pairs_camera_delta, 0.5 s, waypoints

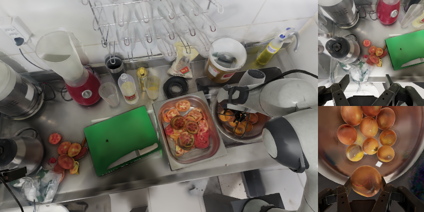R 398 61 1088, 1 56 83, 63 64 -44, 67. L -463 207 607, -3 10 99, 99 -15 5, 88. Camera 1207, 0 -35 -94

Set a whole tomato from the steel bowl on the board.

R: position x=-14 y=-64 z=-190 rotation rx=-0.3 ry=+1.8 rz=-0.4 grip=-1 | L: position x=+0 y=+0 z=+0 grip=-1
